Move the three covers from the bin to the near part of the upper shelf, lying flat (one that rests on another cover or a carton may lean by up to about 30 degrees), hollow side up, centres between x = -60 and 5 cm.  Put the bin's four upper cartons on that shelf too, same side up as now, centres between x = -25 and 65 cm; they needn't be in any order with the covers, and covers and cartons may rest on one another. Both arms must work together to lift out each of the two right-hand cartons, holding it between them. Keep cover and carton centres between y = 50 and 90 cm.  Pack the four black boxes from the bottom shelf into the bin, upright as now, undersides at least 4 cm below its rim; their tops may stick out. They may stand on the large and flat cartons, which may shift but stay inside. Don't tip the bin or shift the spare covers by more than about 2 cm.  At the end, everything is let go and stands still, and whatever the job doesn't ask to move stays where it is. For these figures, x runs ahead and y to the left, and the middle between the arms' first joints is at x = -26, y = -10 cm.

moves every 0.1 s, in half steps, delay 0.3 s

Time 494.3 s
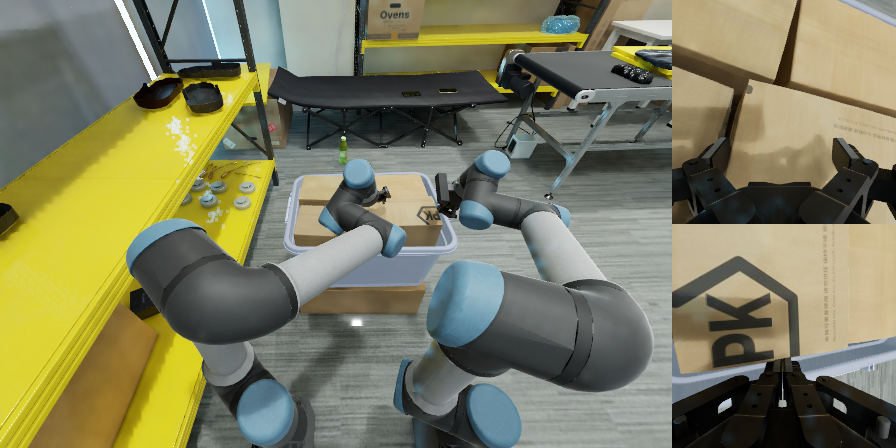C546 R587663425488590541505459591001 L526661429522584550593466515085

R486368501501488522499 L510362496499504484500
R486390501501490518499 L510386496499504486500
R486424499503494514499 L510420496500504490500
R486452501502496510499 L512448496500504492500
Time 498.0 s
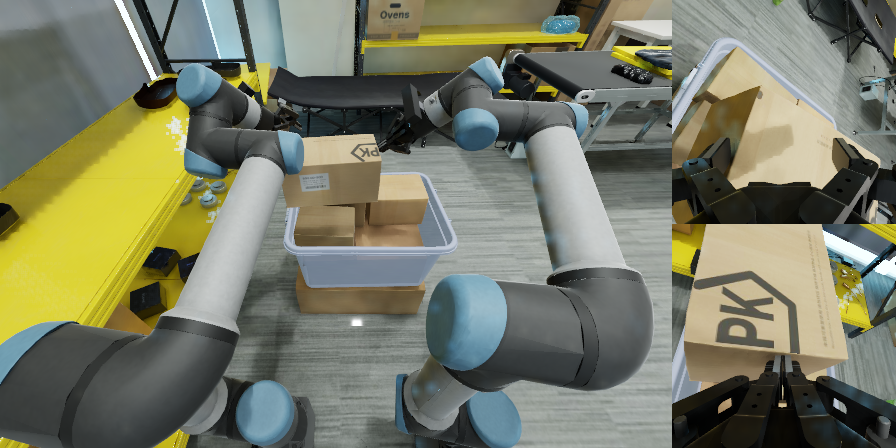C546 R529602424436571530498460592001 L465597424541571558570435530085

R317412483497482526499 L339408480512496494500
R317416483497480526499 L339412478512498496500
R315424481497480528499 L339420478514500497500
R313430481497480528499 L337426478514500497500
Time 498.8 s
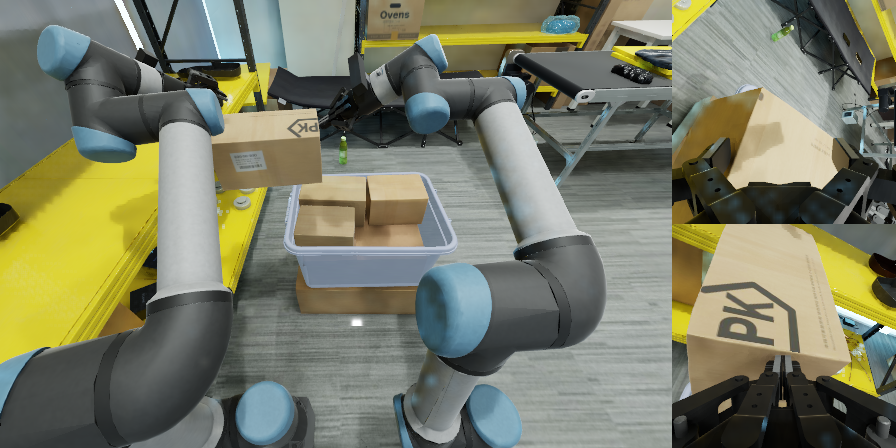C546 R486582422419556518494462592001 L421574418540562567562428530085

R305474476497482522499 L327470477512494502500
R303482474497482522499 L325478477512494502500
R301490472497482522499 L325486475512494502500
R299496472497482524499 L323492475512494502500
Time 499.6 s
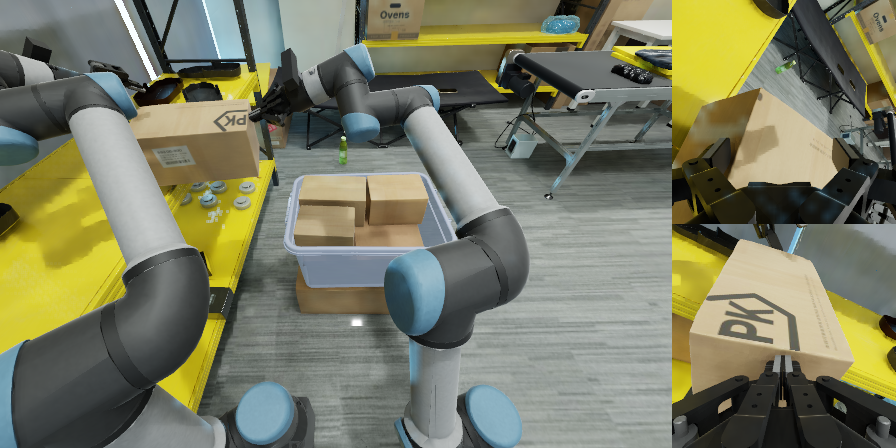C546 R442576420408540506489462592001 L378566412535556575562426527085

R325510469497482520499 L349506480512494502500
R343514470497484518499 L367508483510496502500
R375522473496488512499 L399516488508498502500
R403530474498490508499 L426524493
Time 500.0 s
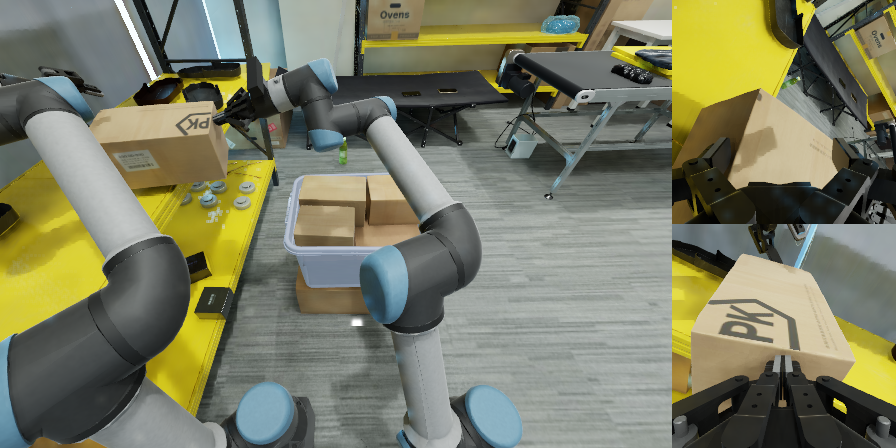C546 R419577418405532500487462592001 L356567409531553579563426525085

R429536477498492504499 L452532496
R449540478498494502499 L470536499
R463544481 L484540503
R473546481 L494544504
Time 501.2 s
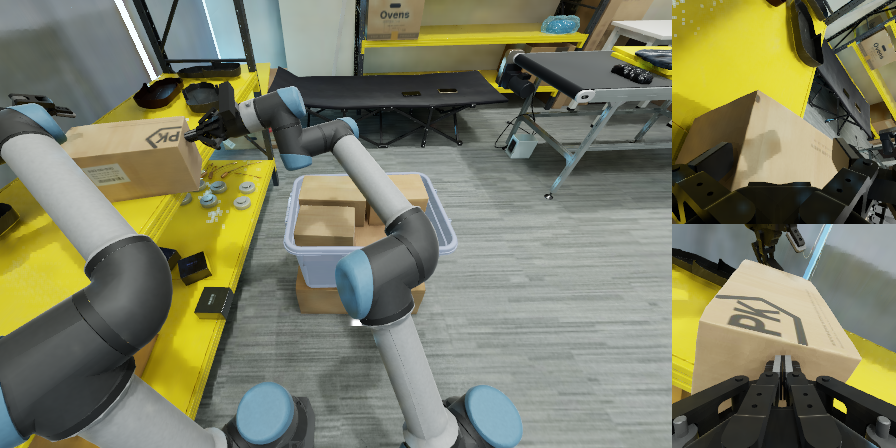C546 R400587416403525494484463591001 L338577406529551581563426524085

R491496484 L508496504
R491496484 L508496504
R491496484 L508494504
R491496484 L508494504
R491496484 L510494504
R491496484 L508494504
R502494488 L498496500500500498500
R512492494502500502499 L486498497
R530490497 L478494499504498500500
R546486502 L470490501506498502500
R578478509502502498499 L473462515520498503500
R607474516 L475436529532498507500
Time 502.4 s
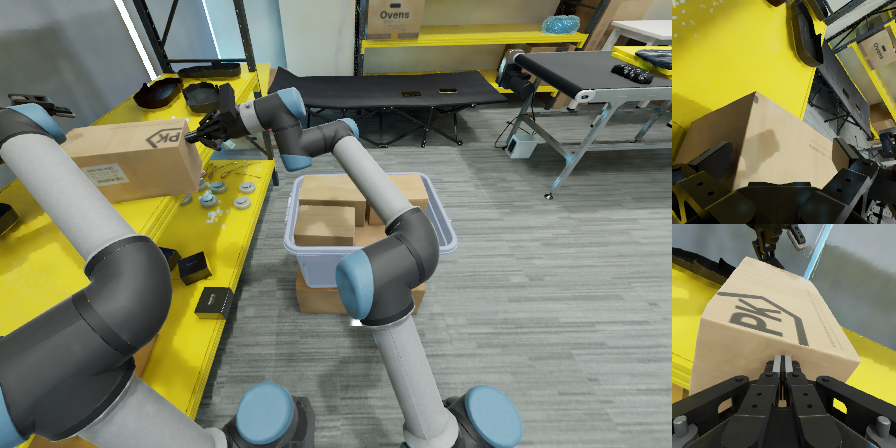C546 R401588416404526494484463591001 L337576406529551581563426524085

R638482545501510484499 L505422538536500509500
R663492572503516474499 L534414543538502511500
R680504599503522464499 L594434538524506511500
R691512617504526456499 L643456534512510510500
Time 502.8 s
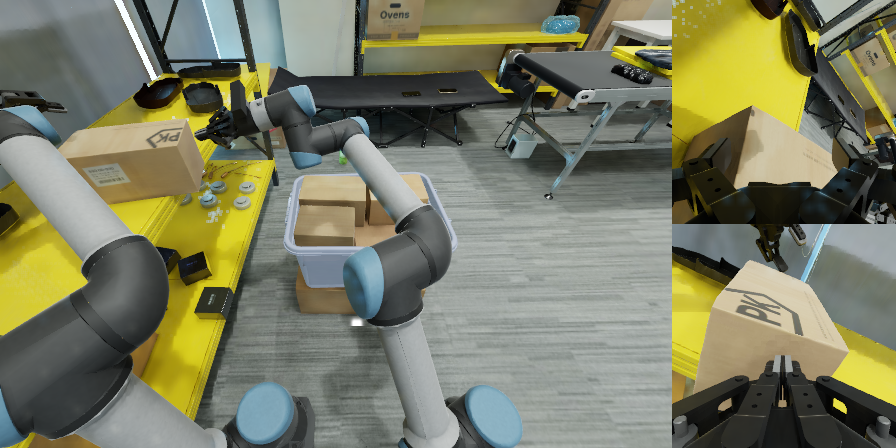C546 R409586418404526494485462591001 L334572407527546585564426519085

R697522624504528452499 L687474529500512510500
R701526626504528450499 L715486526494512512500
R703536622504528450499 L731492523490512512500
R705544616504528452499 L737494521488512512500
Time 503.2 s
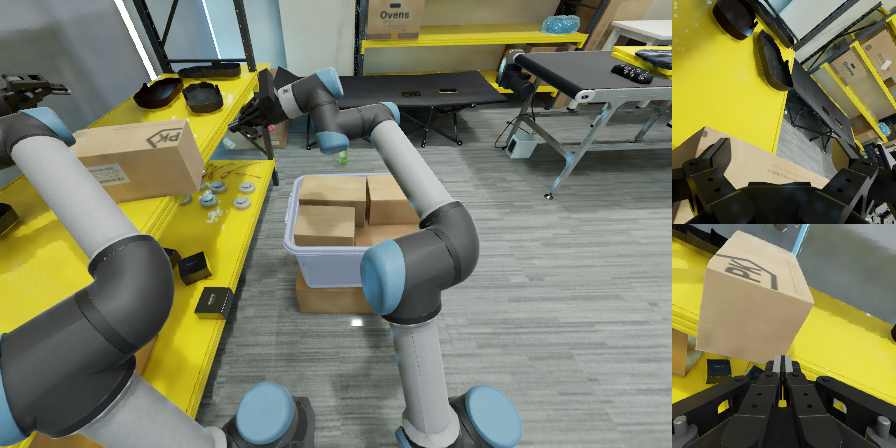C546 R429587430408539503487463592001 L343564412527537589567427510085

R704558608504526454499 L741498521486512513500
R704572602504526456499 L741500519486512513500
R704584594504524458499 L737510519486512513500
R704592588504524460499 L735518517486512513500
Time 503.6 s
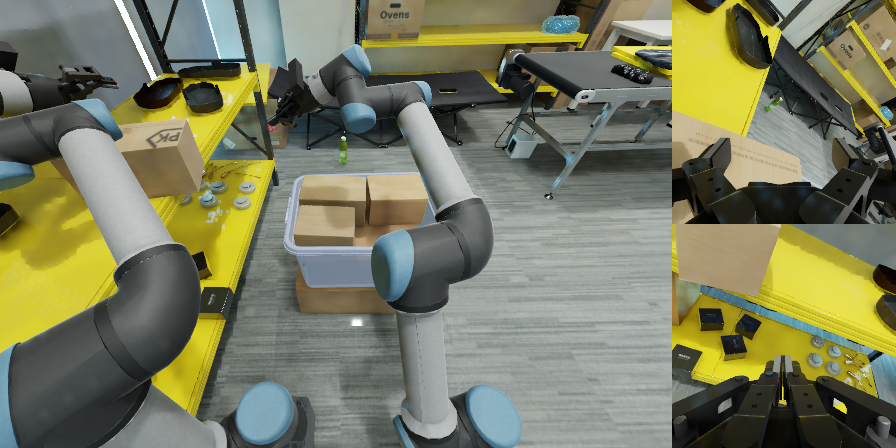C546 R453591445419556514491464593001 L370562415530541586571430508085

R705602578504522460499 L729534517488512512500
R705608572503522462499 L723546515488512512500
R705614566503522464499 L717564516488512512500
R705618562503520464499 L711578514488512512500
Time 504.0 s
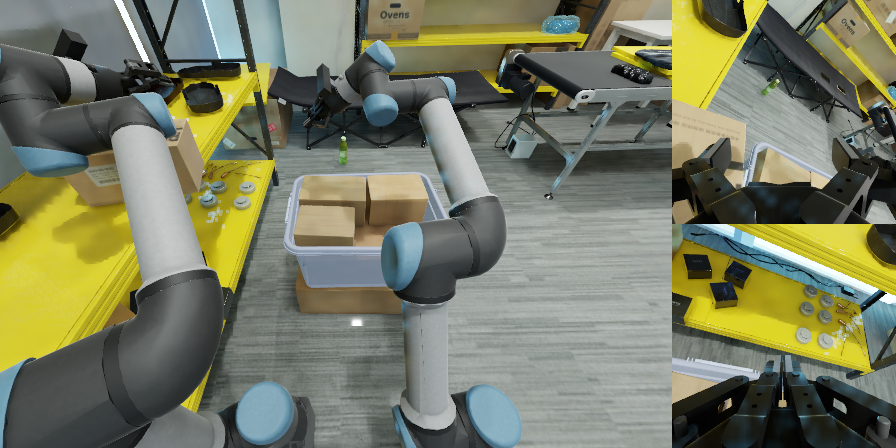C546 R477601457432569523494464593001 L399563417532547582575435509085

R703620560503520466499 L705596514488510512500
R703622560505520466499 L701610512488510512500
R702622558505520466499 L695628510488510510500
R702622558505520466499 L691640511488510510500
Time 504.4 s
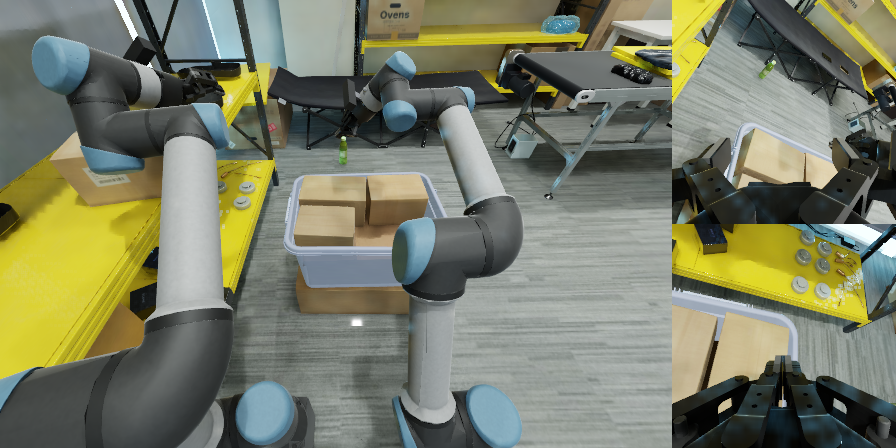C546 R499614465444578528497463593001 L422569419533552578579439508085

R702624558505520466499 L687650511490510510500
R700624558503520466499 L684658509490510510500
R680630553503520468499 L682660509490510510500
R660636546503518470499 L682662509490510510500
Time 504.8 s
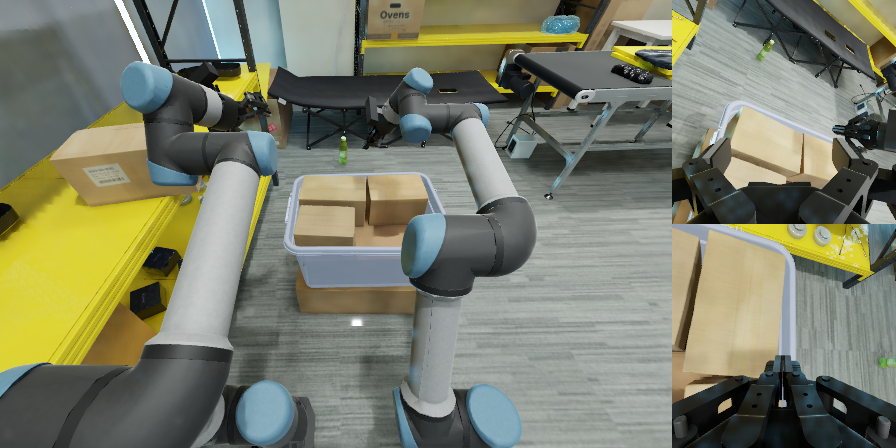C546 R526631474460585534499462593001 L449585421534558574582443507085

R617630533503516474499 L682664509488510510500
R581622523501512478499 L682664509488510510500
R547588512501508484499 L682666509488510512500
R524560507500506490499 L682666509488510512500
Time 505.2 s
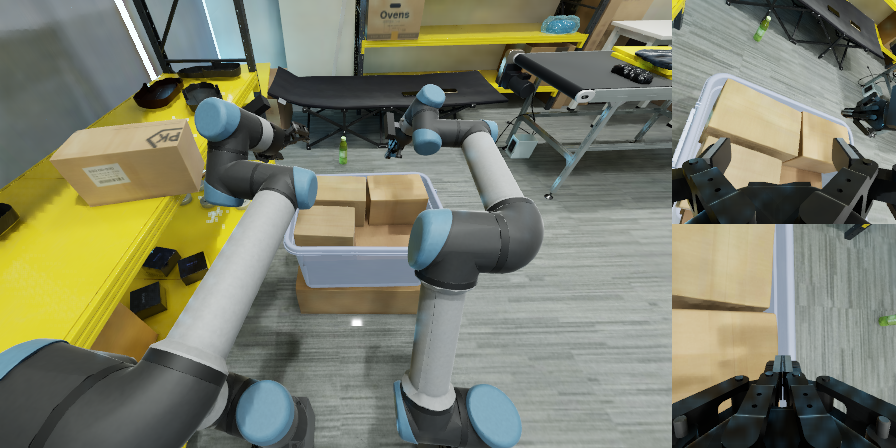C546 R546644480473588538501461592001 L468601422534562570584447506085

R512534504500504494499 L680668509488510512500
R506520502 L678670509488510510500
R502512500 L658670508490510510500
R500508500 L638668507490510510500
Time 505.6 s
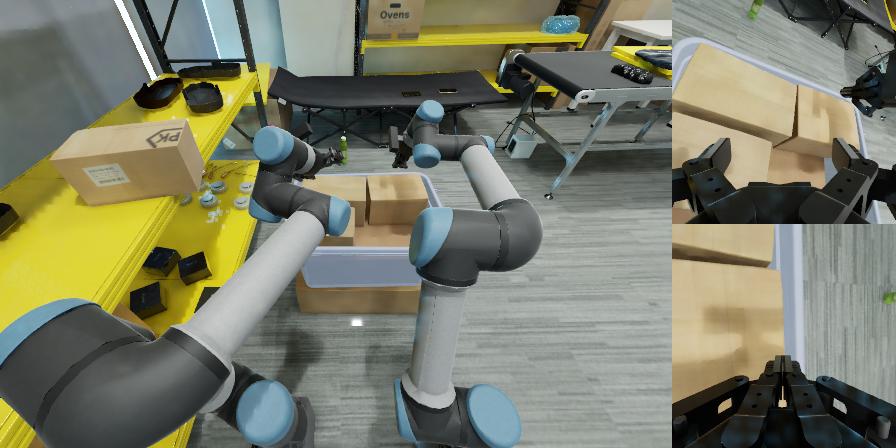C546 R556657482483590540502460592001 L492623424534568565587451505085

R498506500 L600652504492508508500
L570636503492506508500
L542598502494504506500
L522566501496502504500
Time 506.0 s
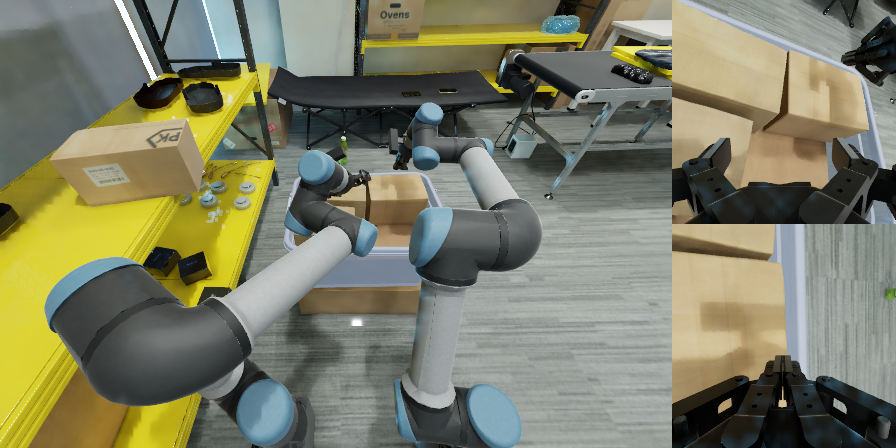C546 R557659482484590540503460592001 L510640425534571562589455503085

L512538502
L506522500
L504514500
L504510500
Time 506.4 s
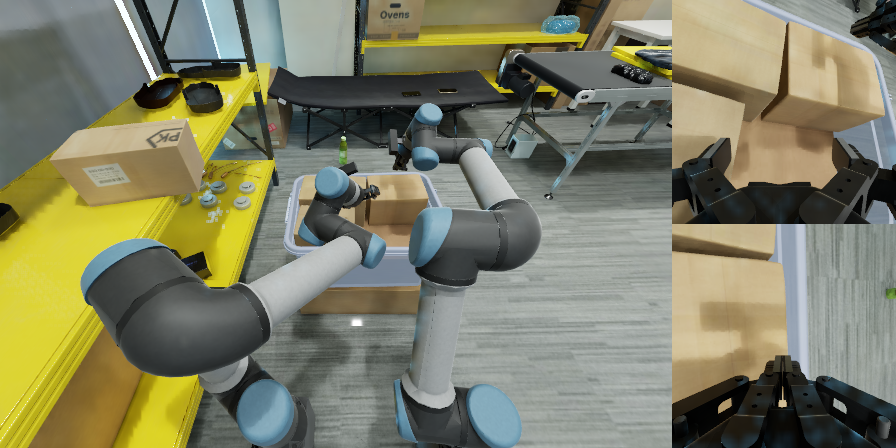C546 R556660482484590540503460592001 L518655425533574559590458502085

L502506502
L502504502
hold
hold
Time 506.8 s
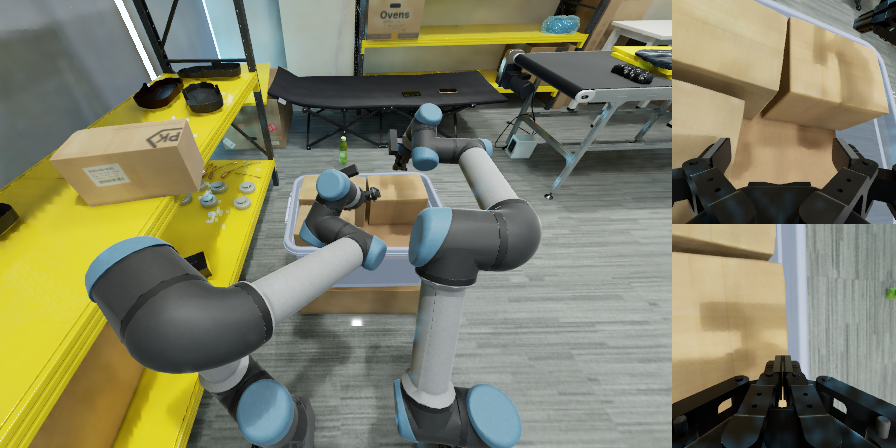C546 R556660482484590540503460592001 L518657425533574559591458502085

hold
hold
L500496500
L500496500
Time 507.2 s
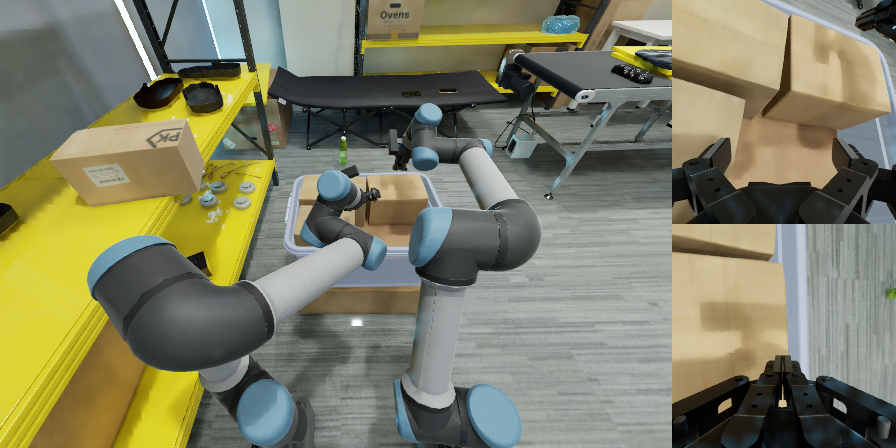C546 R556660482484590540503460592001 L519657425533574558591458502085

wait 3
R502522498
R504546498
R504560496
R504566496
R504556498
R502546498
R502536500
R502530498
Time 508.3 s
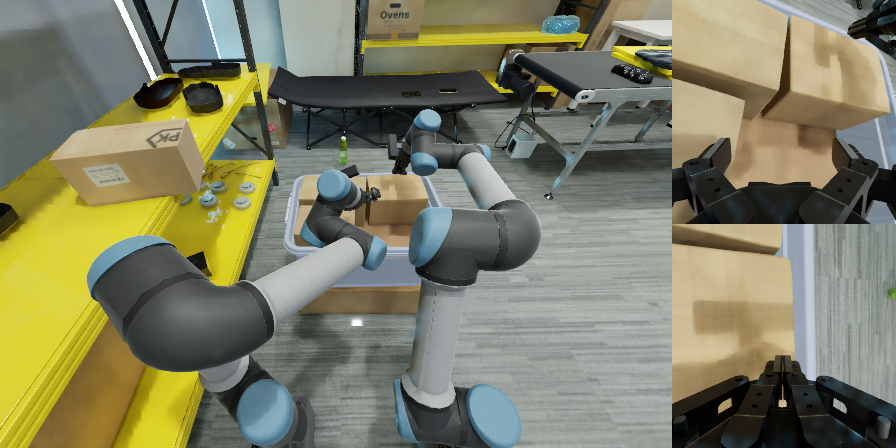C546 R556664482484590540503460592001 L519657425533574558591458502085

R502526498498500502499
R502526498
R502524498496500502499
R502524496
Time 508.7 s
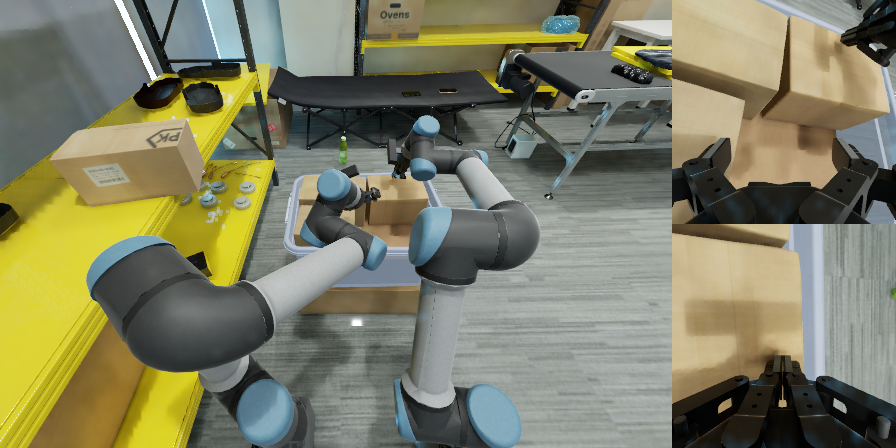C546 R556669482484590540503460592001 L519657425533574558591458502085

R502520490
R501518482496502500499
R501514470
R502512458
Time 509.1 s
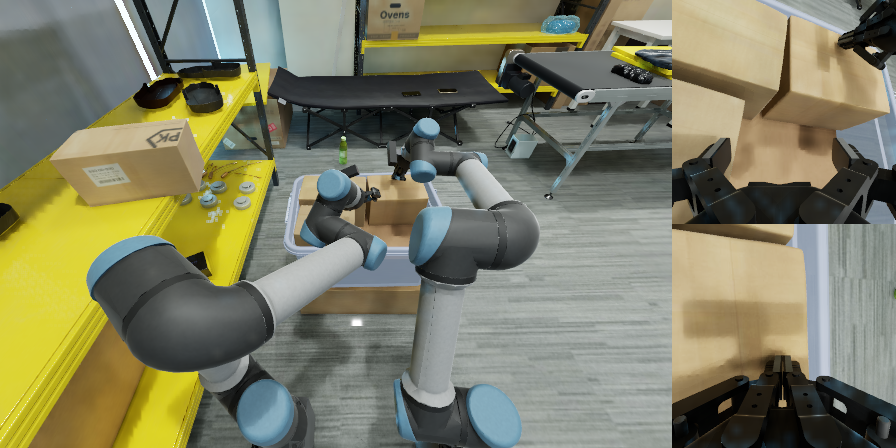C546 R556671482483590539503460592001 L519657425533574558591458502085

R502512442
R503514430
R503514418
R502514410
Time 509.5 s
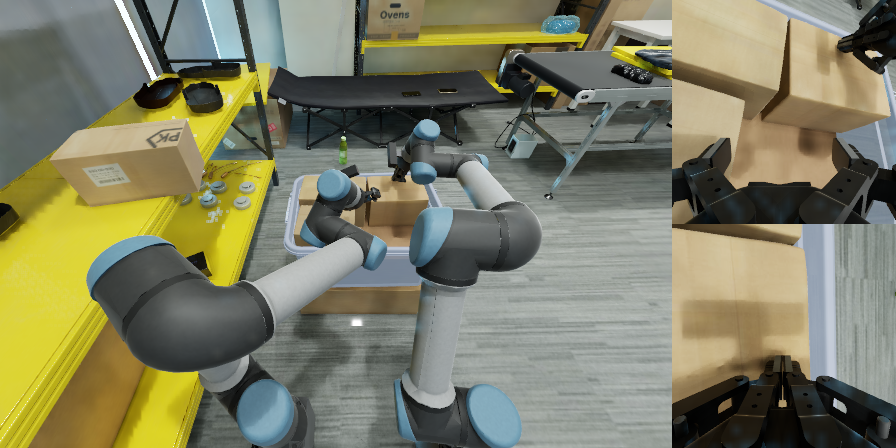C546 R556671479483590539503461592001 L519657425533574558591458502085

R502514406
R502514402
R502514402
R502514400
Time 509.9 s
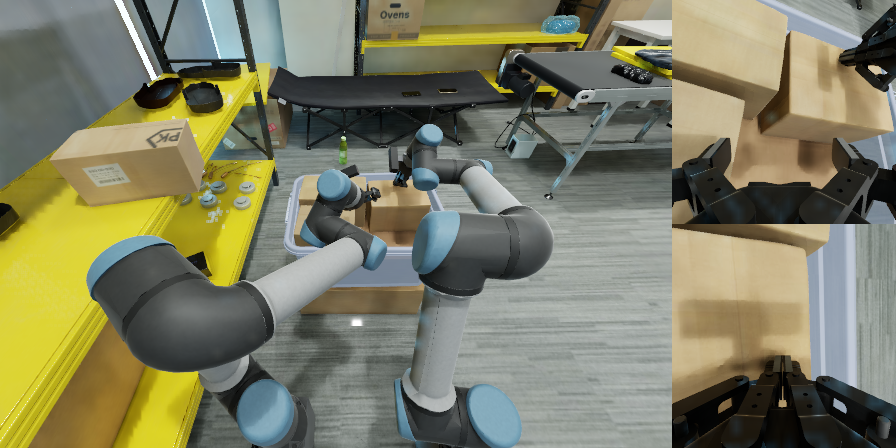C546 R556671472483590539503461592001 L519657425533574558591458502085

R502514400
R500514400
R500514400
R500514400
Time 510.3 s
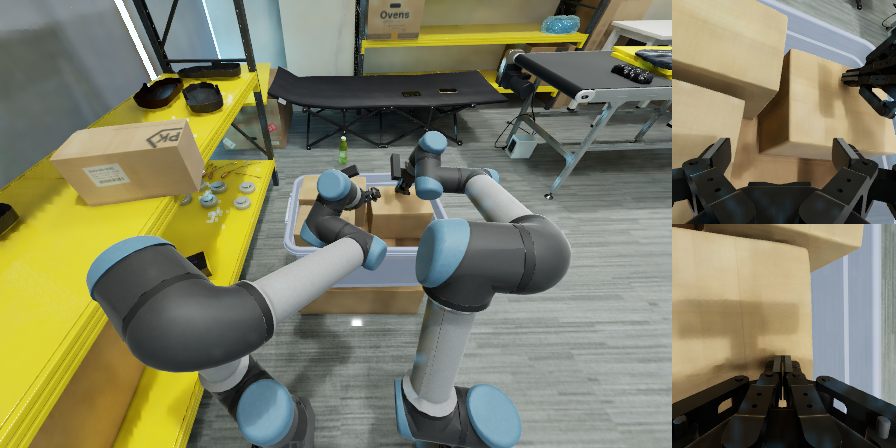C546 R557671460484590540503460592001 L519657425533574558591458502085

R500514402
R500512404
R497512412
R491512422
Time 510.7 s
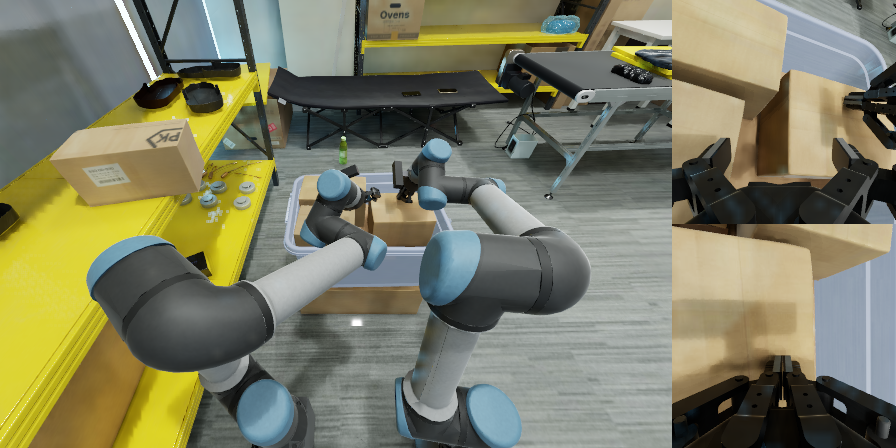C546 R557671449484590540503460592001 L519657425533574558591458502085

R488512436
R486512449
R489512464
R491512474
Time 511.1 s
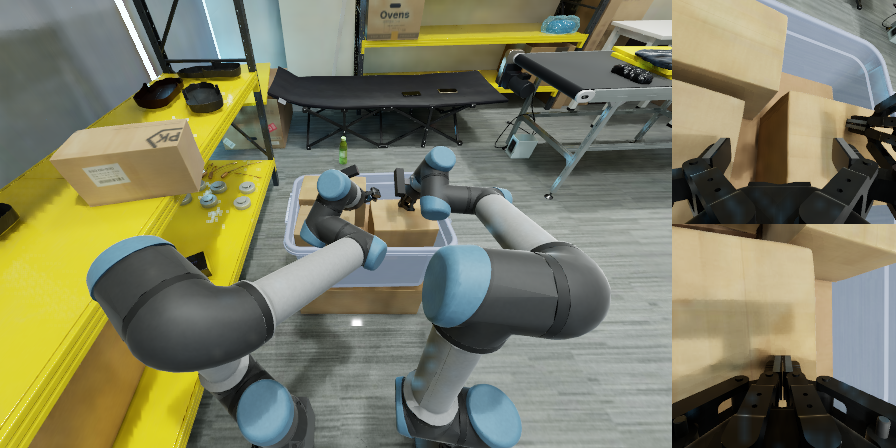C546 R556671439484590539503461592001 L519657425533574558591458502085

R495504486
R498498494500500500499
R500488498
R500480500
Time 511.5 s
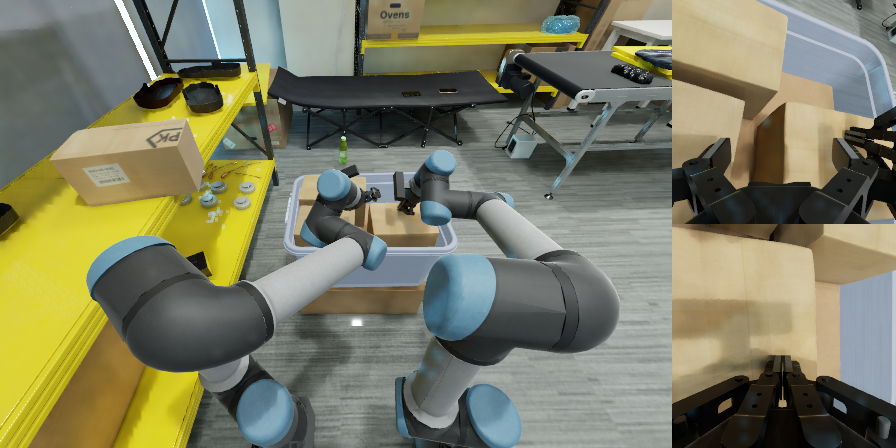C546 R555671435483590539504461592001 L519657425533574558591458502085

R508460498
R516440495502500498499
R565444479502502494499 L518502501
R611452464502504490499 L536506501
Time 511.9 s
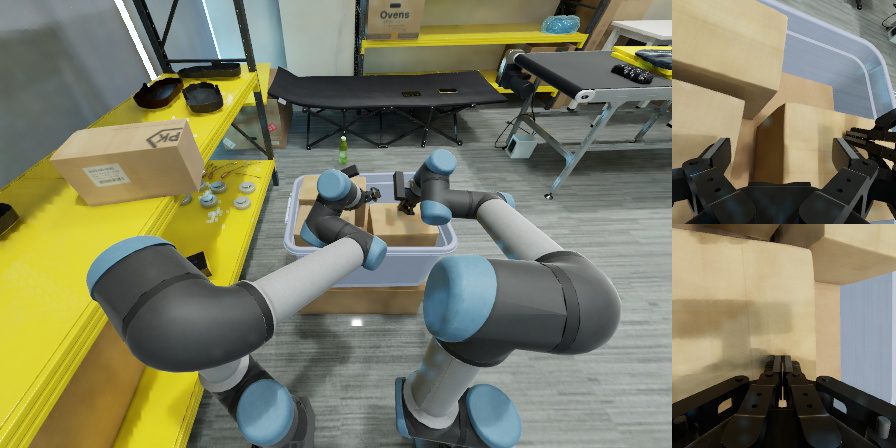C546 R555670435483590539503461592001 L519657425533574558591458502085

R650464450501506486499 L564510501
R678476441501506484499 L586512503
R668484443501506486499 L592512504
R650490448499506486499 L592510504
